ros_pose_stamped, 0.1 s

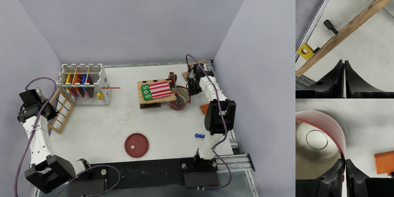R 418 -324 104, 34 1 -94, -3 -100 -2, 3. L 276 460 213, 47 32 -82, 57 -82 0, 0. Camera -99 -21 995, 49 -3 -87, -7 -100 -1
right_pose: {position: {x: 0.4185, y: -0.3243, z: 0.1044}, orientation: {x: -0.985, y: 0.016, z: -0.172, w: 0.008}}
right_gripper: {position: 0.0026}
left_pose: {position: {x: 0.2756, y: 0.4600, z: 0.2127}, orientation: {x: -0.911, y: -0.283, z: -0.286, w: 0.089}}
left_gripper: {position: 0.0000}

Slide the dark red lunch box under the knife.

right_pose: {position: {x: 0.4409, y: -0.3120, z: 0.1063}, orientation: {x: -0.982, y: 0.025, z: -0.185, w: 0.010}}
right_gripper: {position: 0.0000}
left_pose: {position: {x: 0.2754, y: 0.4600, z: 0.2125}, orientation: {x: -0.911, y: -0.284, z: -0.285, w: 0.089}}
left_gripper: {position: 0.0002}
